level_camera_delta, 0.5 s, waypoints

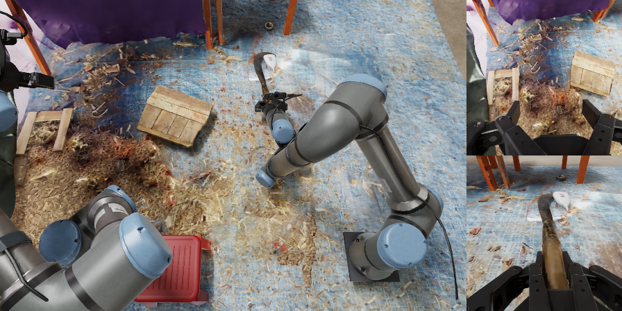R 173 1095 799, -7 53 84, 100 0 8, 32. L -510 666 525, 1 88 48, 100 -1 -1, 88. Camera 1143, 2 90 44, 100 -2 0

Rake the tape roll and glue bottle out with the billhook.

R511498470500500500468
